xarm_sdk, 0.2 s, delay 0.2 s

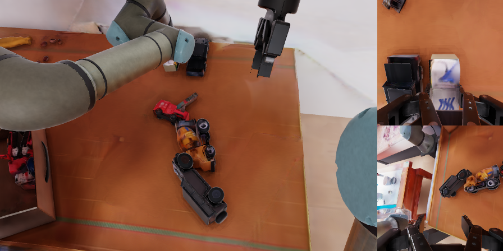R 440 -118 348, -61 21 -77, 79 6 -61, 65. L 775 112 52, 19 -14 -97, 13 98 -12, 45. Camera -7 -16 856, 52 7 -85, 4 -100 -5
right.set_servo_cartesian([440.3, -118.3, 348.2, -141.6, -11.7, 85.2])
right.set_gripper_position(634)
left.set_servo_cartesian([774.9, 111.6, 52.3, -173.1, 11.6, 173.8])
left.set_gripper_position(437)

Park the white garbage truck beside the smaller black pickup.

right.set_servo_cartesian([440.2, -118.2, 348.4, -141.7, -11.7, 85.2])
left.set_servo_cartesian([776.7, 111.8, 47.1, -173.1, 11.7, 173.8])
left.set_gripper_position(42)
